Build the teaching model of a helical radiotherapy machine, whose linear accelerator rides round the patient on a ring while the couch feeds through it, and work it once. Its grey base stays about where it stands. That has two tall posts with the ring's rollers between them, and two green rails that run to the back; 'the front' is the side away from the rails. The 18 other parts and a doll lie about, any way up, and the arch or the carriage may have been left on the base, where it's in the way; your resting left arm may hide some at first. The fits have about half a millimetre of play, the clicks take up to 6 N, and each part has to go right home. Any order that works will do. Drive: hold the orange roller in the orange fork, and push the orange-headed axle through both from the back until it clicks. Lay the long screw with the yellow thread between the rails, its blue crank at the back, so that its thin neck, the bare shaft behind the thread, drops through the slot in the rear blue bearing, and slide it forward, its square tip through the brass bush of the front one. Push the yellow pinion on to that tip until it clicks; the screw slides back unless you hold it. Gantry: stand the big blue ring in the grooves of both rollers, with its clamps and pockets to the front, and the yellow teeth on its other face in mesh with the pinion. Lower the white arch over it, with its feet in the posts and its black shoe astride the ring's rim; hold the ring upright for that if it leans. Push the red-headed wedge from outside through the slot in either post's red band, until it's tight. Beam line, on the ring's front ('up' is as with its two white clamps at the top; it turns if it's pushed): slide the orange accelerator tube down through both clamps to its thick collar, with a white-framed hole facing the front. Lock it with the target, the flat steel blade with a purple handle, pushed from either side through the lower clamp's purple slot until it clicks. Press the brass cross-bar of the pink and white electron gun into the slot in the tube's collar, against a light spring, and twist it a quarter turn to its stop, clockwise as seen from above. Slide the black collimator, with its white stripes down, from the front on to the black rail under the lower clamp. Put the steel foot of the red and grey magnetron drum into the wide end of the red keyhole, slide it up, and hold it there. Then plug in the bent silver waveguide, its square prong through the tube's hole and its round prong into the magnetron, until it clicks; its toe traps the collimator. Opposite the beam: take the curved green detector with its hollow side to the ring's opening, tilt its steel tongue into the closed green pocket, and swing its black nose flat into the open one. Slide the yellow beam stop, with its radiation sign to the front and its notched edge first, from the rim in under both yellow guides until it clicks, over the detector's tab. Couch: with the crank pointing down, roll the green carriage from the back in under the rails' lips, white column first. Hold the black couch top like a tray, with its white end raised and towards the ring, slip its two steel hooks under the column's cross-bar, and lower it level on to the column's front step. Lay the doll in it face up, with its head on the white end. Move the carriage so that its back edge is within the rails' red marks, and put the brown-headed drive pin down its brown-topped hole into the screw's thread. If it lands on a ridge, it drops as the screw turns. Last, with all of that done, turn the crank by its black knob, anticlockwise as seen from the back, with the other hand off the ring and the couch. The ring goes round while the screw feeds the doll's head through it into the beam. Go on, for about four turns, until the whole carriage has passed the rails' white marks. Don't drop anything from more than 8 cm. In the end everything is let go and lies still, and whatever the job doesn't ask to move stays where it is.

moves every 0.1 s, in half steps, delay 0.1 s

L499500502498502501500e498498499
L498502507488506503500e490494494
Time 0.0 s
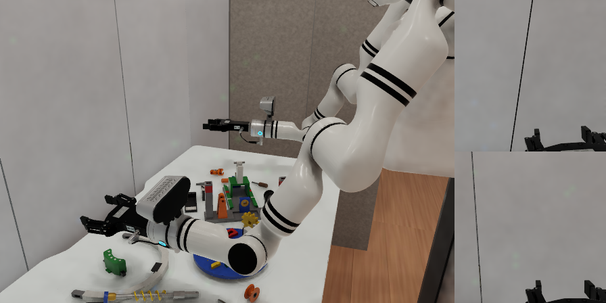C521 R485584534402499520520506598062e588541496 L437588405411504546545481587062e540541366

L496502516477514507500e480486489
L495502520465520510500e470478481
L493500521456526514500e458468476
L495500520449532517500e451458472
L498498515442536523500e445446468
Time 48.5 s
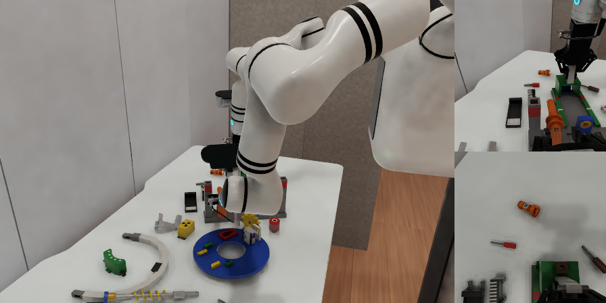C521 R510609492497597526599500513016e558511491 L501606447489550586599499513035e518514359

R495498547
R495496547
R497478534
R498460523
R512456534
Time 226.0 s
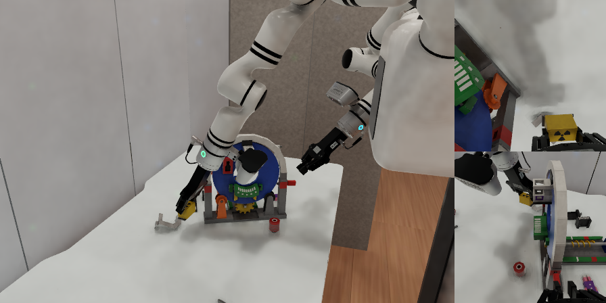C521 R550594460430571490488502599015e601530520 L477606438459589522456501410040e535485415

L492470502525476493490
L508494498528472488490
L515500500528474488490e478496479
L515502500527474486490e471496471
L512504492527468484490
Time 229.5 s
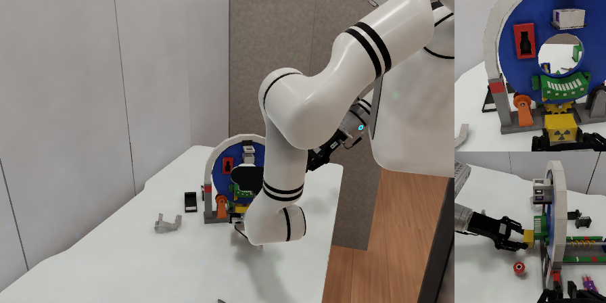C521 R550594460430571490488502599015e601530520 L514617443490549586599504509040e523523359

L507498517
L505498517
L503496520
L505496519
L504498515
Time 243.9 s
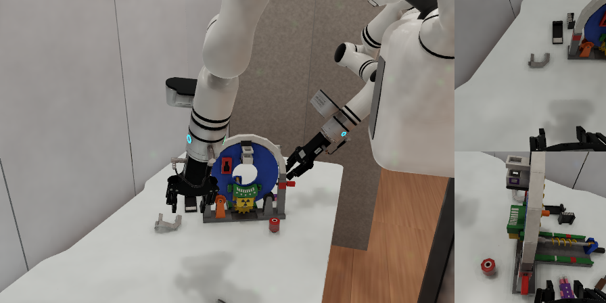C521 R542602472433575504490486598033e595527520 L484584396479592533596514522048e520459351

R458530558509508493500
R456526556507508494500
R459524559507510494500
R454520559505512495500
R454520559503512495500
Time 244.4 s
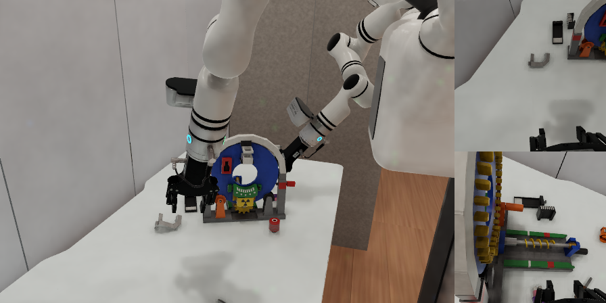C521 R532609486439578514497480598033e589521522 L484584396479592533596514522048e520459351

R454516559499514496500
R455514561497516497500
R453512561497516497500
R453508561494518500500
R450506560492518500500
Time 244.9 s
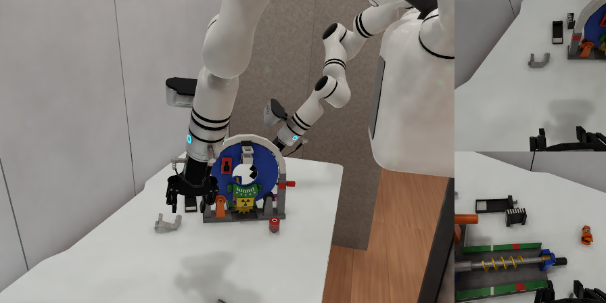C521 R521613500444580520509482598033e585515524 L484584396479592533596514522048e520459351

R453506561492520500500
R452504557490520503500
R458502549489516505500
R466502541489514505500
R474502532493512504500
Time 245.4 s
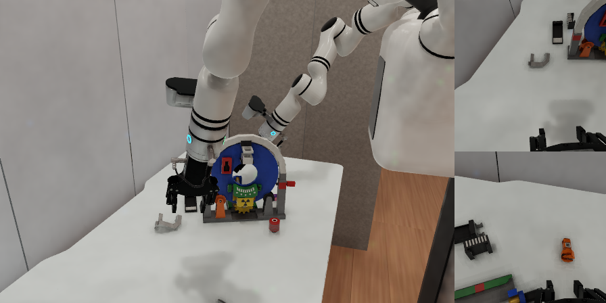C521 R509614513445581521524492597033e584512525 L484584396479592533596514522048e520459351

R480504526495510504500
R482504518495508504500
R485504513494506502500
R489506511494504502500
R488502510497504503500
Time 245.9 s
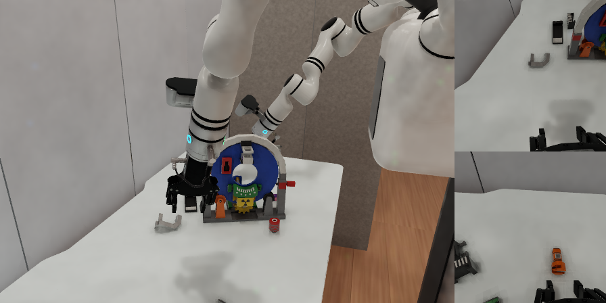C521 R505615519445581521532497595033e584512524 L484584396479592533596514522048e520459351

R490504509
R490506507496504501500
R490506509
R491502507
R496500501
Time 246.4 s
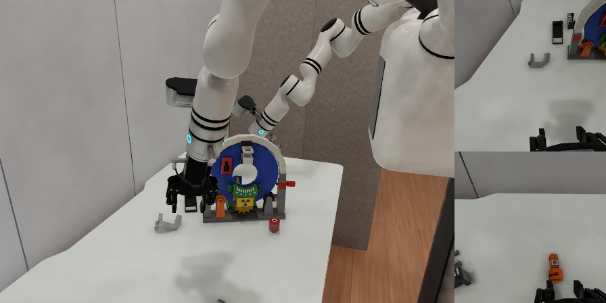C521 R503616522445581521535499594033e584513524 L484584396479592533596514522048e520459351

hold
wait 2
R489510499
R479522500498500499500
R479526500
R482522501
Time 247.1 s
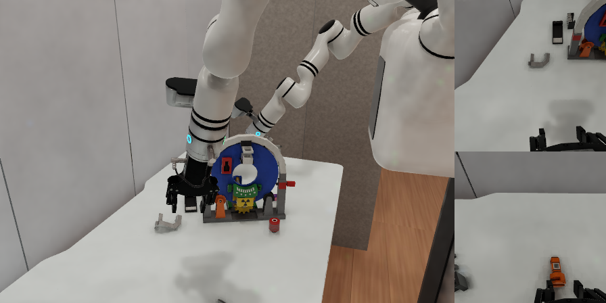C521 R499620522445581520535500594033e582514522 L484584396479592533596514522048e520459351

R487520499
R488518501
R490516501
R492512500
R496508499500500500467
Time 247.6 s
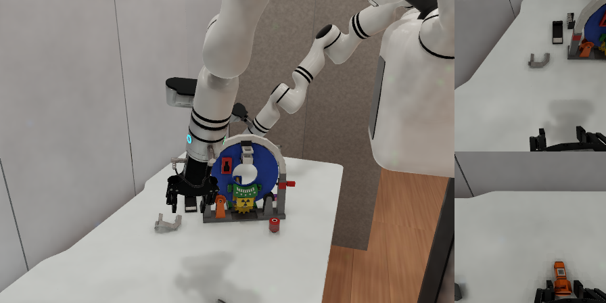C521 R497623523445581520535500594033e579517518 L484584396479592533596514522048e520459351

R498504499500500500467
R500502500500500500480
R502500499500500500480
R502500499500500500480
R502482499
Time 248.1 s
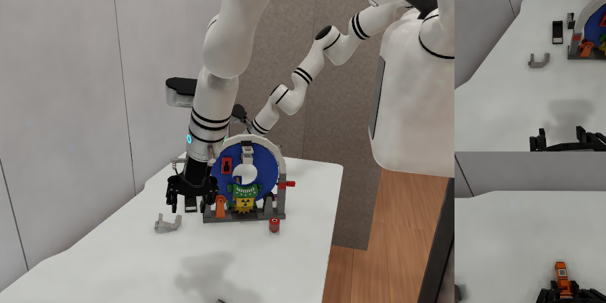C521 R496624523445581520535500594022e579517518 L484584396479592533596514522048e520459351

R501462502
R497438505
R496426507
R496450507
R496478509
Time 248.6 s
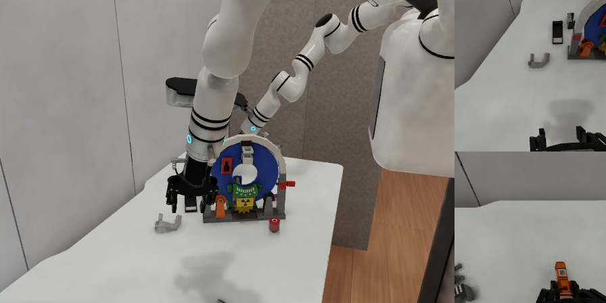C521 R497613522445581520535501594022e579509522 L484584396479592533596514522048e520459351

R501496504
hold
hold
R509496495507486496490
R521494492515472494490
R522490490517466493490
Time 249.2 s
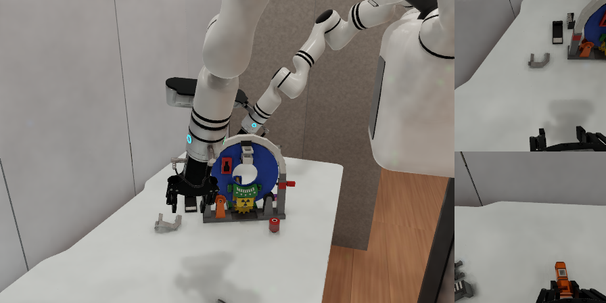C521 R498612522445581519528497596022e579506524 L484584396479592533596514522048e520459351

R524492489517466493490
R522492490517466495490
R521494488517466495490
R524498489517466495490
R524498489517466495490
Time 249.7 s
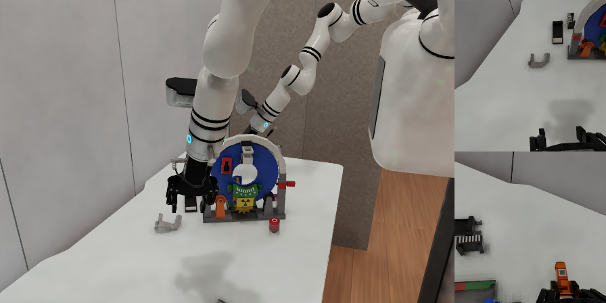C521 R505611519445582515495479598022e581501527 L484584396479592533596514522048e520459351

R525498487517464495490
R525498487517464495490
R523498487516466498490
R524498489516466498490
R528502488518466497490
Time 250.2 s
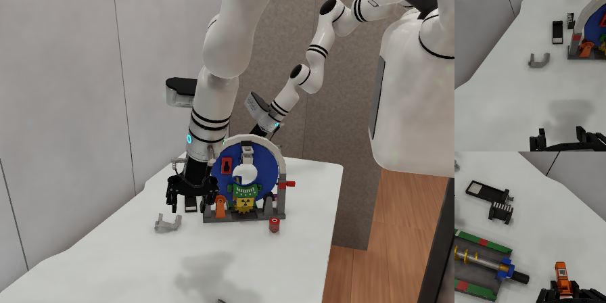C521 R510610516444582510467466588022e583499528 L484584396479592533596514522048e520459351

R526500489518466499490
R524500489518466499490
R525500493518466499490
R524498489519466501490
R526500489519468501490
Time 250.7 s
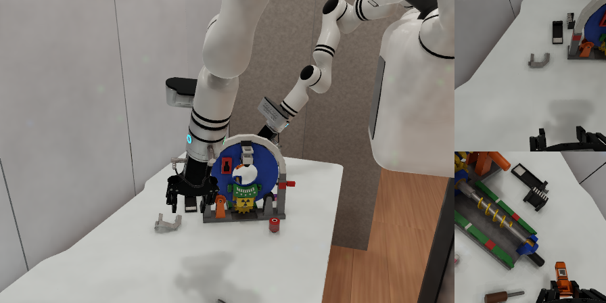C521 R517611513442581506442453567022e586497530 L484584396479592533596514522048e520459351

R526502489518468499490
R522500490521468500490
R520498490521466502490
R520496488519466503490
R523498492519468501490
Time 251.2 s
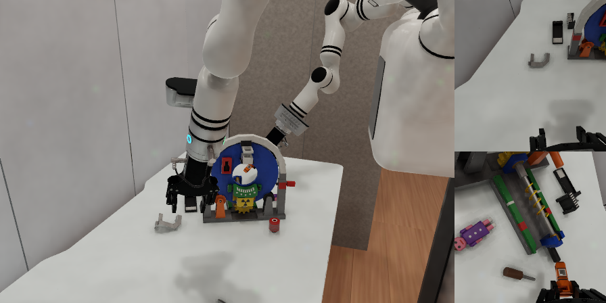C521 R523611509440580502425443534022e587497531 L484584396479592533596514522048e520459351

R523498492519468503490
R520498490521468502490
R522500490521468502490
R517496487520468505490
R518496489520468505490
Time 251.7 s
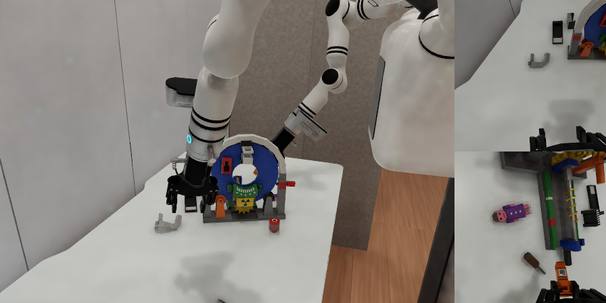C521 R528610507438578500422438499022e588496531 L484584396479592533596514522048e520459351

R522500490522470504490
R518498491522470504490
R517498487522470504490
R515498487522468504490
R515496485521468507490
